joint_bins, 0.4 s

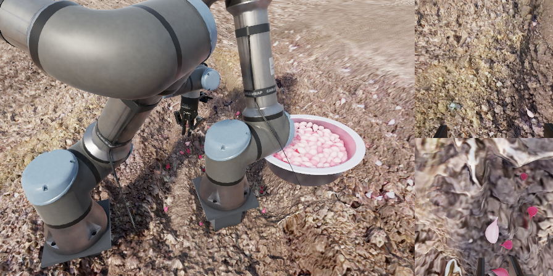R joints -77 -112 -131 -35 103 58, 409 -195 62, -17 19 -97, -73 -69 0, 26. L joints -45 -53 -111 -86 70 41, 372 265 532, 47 -1 -88, 0 -100 1, 88. Camera -505 9 753, 75 -25 -61, -31 -95 0

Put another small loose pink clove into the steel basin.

126 124 122 145 131 133 74 128 128 128 128 128 128 255
